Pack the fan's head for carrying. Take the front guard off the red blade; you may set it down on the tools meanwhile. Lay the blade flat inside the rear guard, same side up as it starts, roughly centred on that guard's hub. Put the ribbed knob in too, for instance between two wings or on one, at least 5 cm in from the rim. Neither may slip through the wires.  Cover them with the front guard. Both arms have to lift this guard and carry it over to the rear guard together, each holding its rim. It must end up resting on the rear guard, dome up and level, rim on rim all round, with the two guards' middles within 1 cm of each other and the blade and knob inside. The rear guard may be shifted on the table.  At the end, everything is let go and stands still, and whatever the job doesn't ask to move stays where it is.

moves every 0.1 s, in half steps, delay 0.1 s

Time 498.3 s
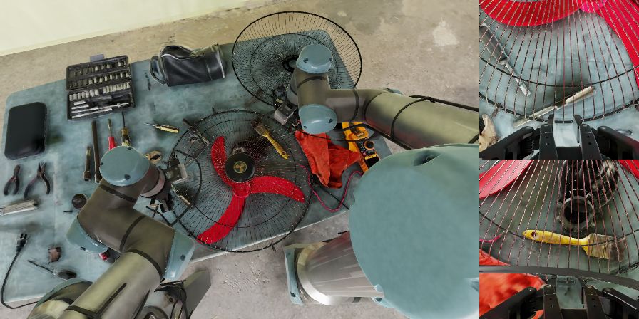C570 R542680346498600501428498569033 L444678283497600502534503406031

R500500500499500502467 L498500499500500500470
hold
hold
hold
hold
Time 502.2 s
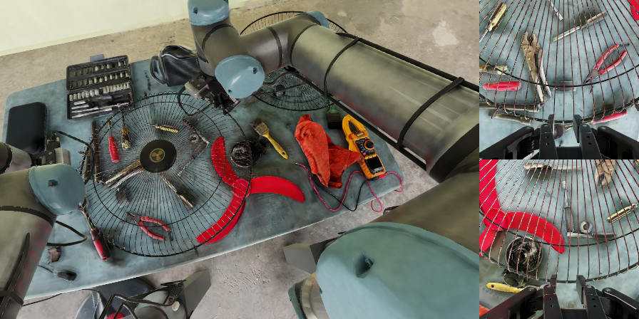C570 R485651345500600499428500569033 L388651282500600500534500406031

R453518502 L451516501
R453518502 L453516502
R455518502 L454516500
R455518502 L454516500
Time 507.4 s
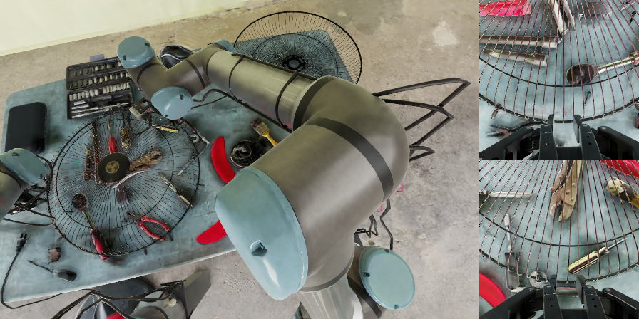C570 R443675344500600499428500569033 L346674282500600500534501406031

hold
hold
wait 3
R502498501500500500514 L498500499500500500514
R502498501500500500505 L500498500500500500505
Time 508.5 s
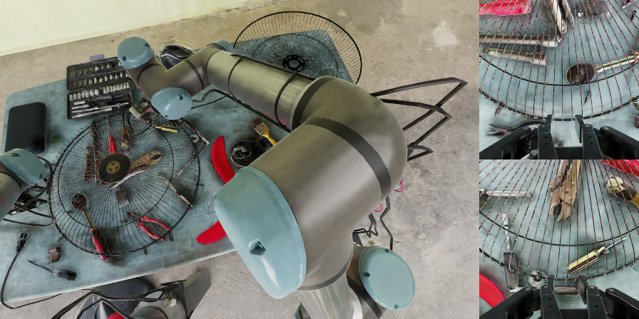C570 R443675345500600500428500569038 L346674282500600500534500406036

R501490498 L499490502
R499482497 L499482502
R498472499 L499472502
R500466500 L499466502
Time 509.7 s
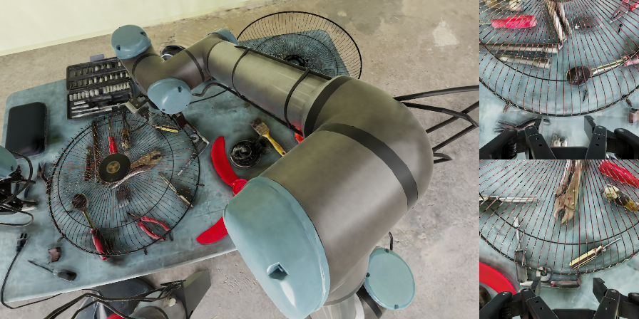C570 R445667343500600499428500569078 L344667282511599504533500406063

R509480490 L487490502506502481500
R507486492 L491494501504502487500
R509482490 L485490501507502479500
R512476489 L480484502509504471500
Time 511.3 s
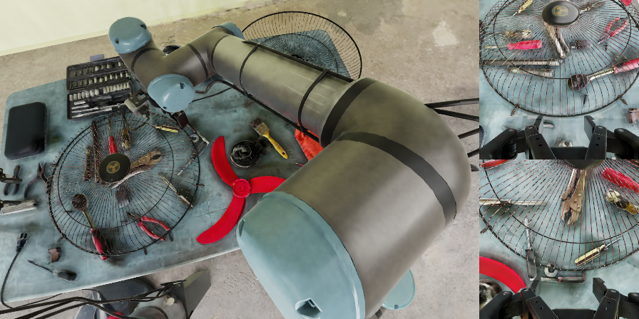C570 R448660341500600499428500569078 L338663283539592511529500404063

hold
hold
hold
hold
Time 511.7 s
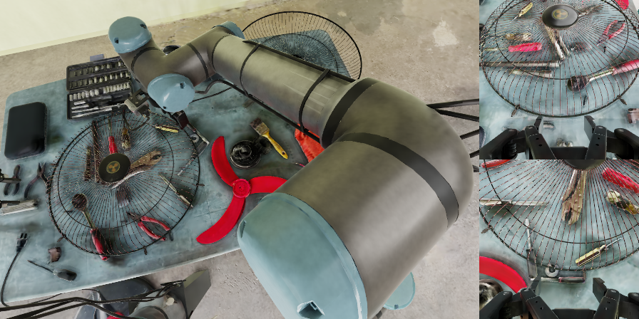C570 R448660340500600499428500569078 L338663283541591512529500404063

hold
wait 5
R508502494
R528500480
R559500456
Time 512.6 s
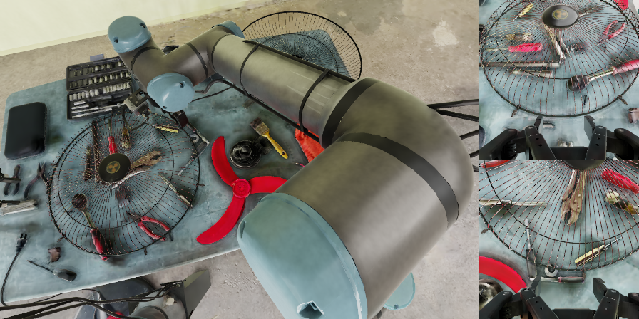C570 R448660340500600499428500569078 L338663283541590512529500404063

R595496428
R630498397
R661506369
R682518343
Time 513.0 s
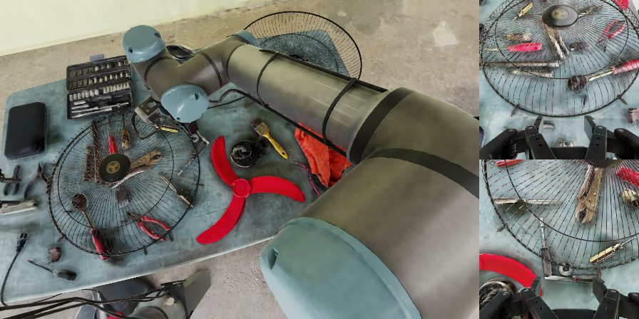C570 R460660331500600499428501569078 L338663283541591512529500404063

R694530324
R651528360
R649538353502502501500
R643546353
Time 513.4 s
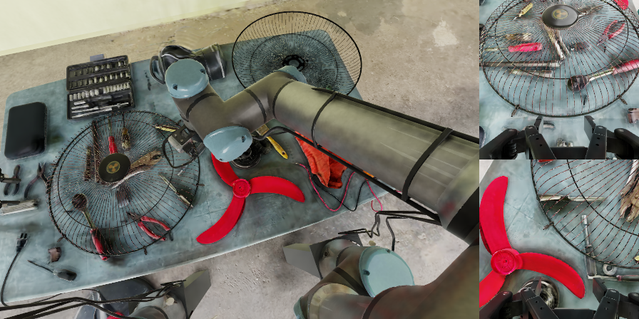C570 R479663314500600499428500569078 L338663283541591512529500404063

R639552352
R625554362
R597544391
R564532426
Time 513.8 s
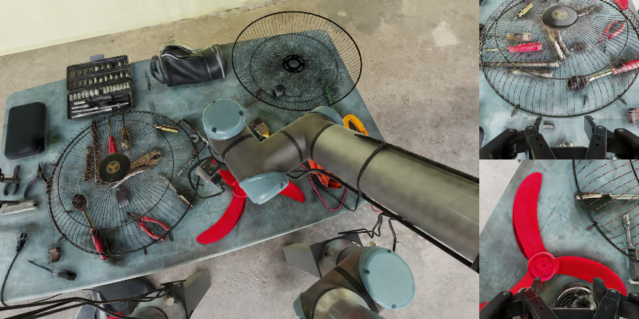C570 R496669295500600500428500570078 L338663283541591512529500404063

R540520456
R520510477
R512504489
R506502496
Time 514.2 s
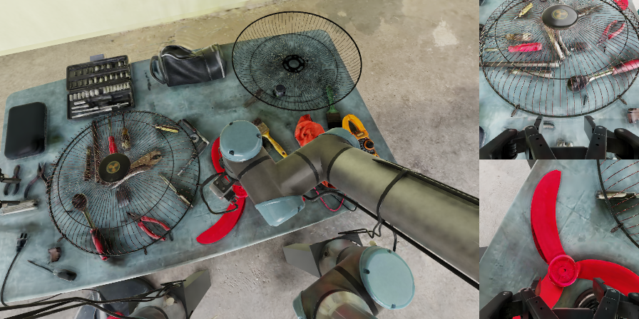C570 R501671290500600500429500570078 L338663283541591512529500404063

R503500497
R503500499
hold
hold
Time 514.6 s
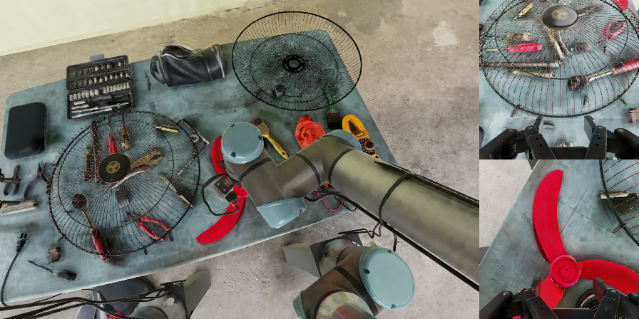C570 R501671290500600500429500570078 L338663283541591512529500404063

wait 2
R499512502
R497524501
R497536501500502500500
R498544499
R500548500
R501550498
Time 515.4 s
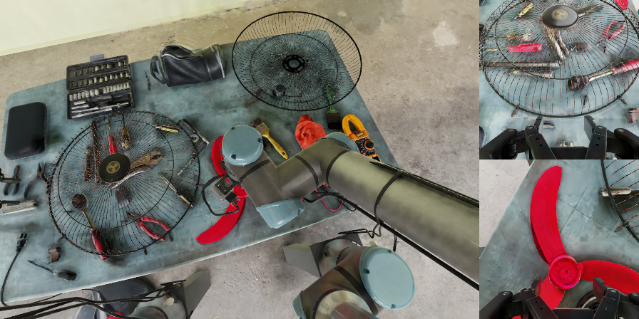C570 R501675290499600500429499570078 L338663283541591512529500404063

R501550498498502499500
R499546497
R499540497
R499534497
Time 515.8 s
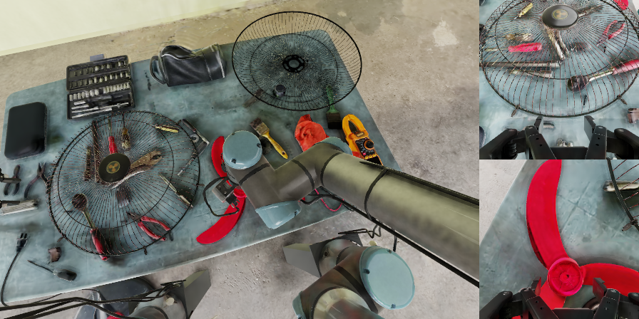C570 R501680290500600500429500571078 L338663283541591512529500404063

R499530497
R499524497
R501520498
R501516498
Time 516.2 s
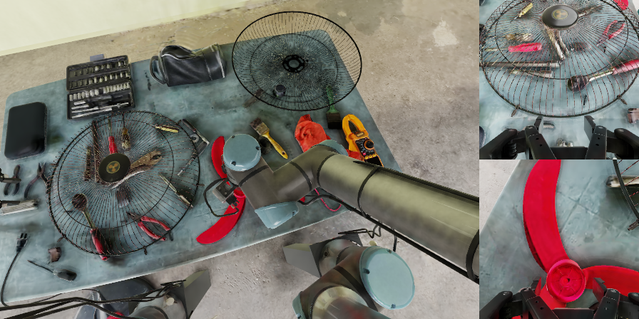C570 R501684290500600500430500571078 L338663283541591512529500404063

R500508500500500500460
R498502499500500500460
R498498499500500500460
R500494500
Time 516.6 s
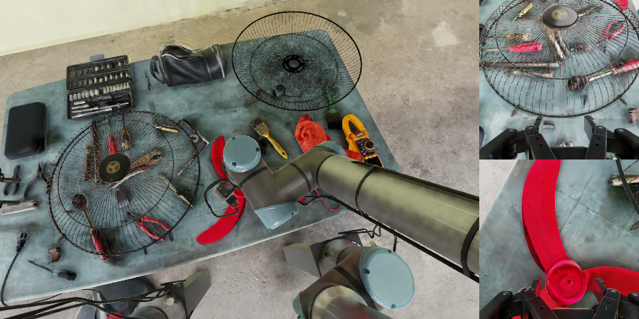C570 R501685290500600500430500571070 L338663283541591512529500404063

R500492500500500500460
R498488499500500500460
R498474499500500500460
R498460499500500500460
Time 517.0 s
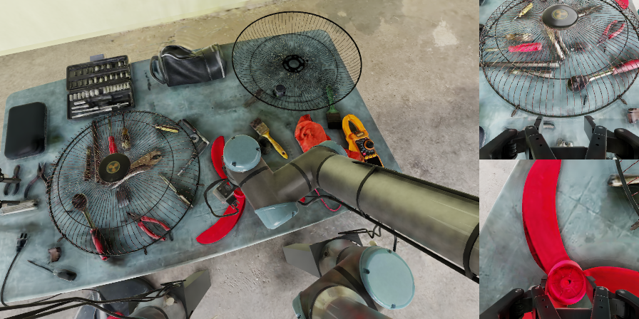C570 R501684290500600500430500571058 L338663283541591512529500404063

R498434499
R500414500
R502390507
R504374512
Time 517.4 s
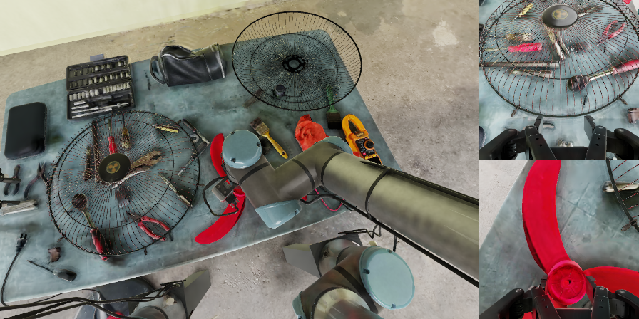C570 R501678290500600500430500571058 L338663283541591512529500404063

R510376522
R513384530
R513406530
R512426527
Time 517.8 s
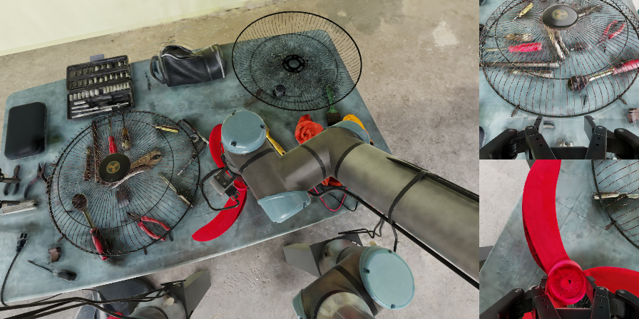C570 R502662292500600500430500571058 L338663283541591512529500404063

R508450520
R504468512
R502482507
R501490504
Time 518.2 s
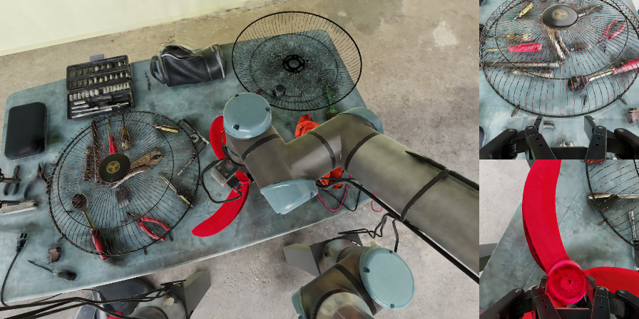C570 R503656295500600500430500571058 L338663283541591512529500404063

R499496502
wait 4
R499498510500502500490
R496490537500508500490
R495480578500516500490
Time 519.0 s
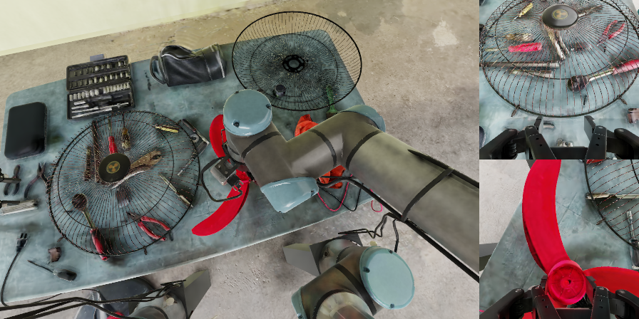C570 R503655295500600500430500571058 L338663283541591512529500404063

R497470632500524500490
R500462687500534500490
R512458740500542500490
R513468698500534500490
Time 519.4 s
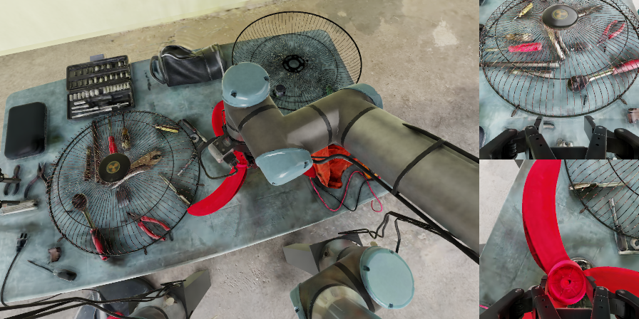C570 R502651312500600500438500578058 L338663283541591512529500404063

R530472731500540500490
R550478758500544500490
R546486713500536500490
R571492746500544500490
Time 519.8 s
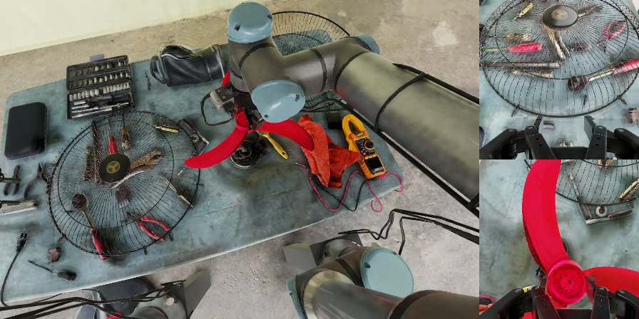C570 R506647341500600500452499588058 L338663283541591512529500404063

R599502770500548500490
R587506718500540500490
R615516742498544499490
R640528748498546499490
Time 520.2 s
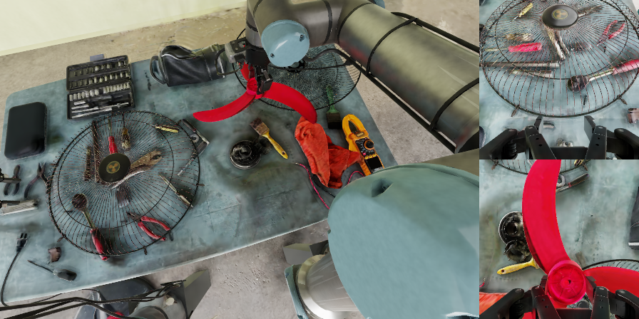C570 R516647370500600501468499595058 L338663283541591512529500404063

R616526698498538499490
R641536706500540500490
R656544698500542500490
R627538653500534500490
